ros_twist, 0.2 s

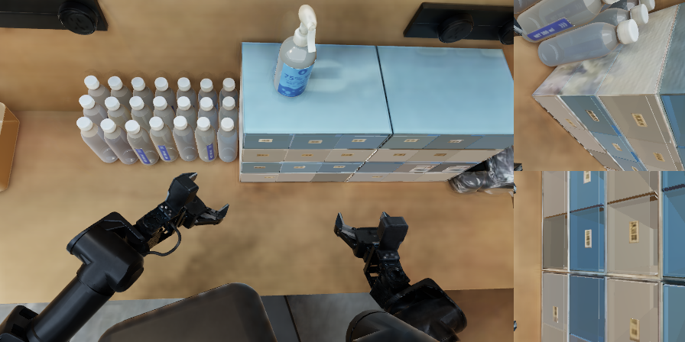R 230 -421 142, 83 -25 -49, -28 -96 1, 106. L 395 -87 142, 40 -77 -49, -89 -46 -1, 107. Camera 136 -53 944, 32 -18 -93, -31 -95 7

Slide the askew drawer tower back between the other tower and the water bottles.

right_twist: {linear: {x: 0.002, y: -0.002, z: -0.001}, angular: {x: 0.00, y: 0.00, z: 0.00}}
right_gripper: {position: 0.106}
left_twist: {linear: {x: 0.004, y: 0.002, z: 0.003}, angular: {x: 0.00, y: 0.00, z: 0.00}}
left_gripper: {position: 0.107}
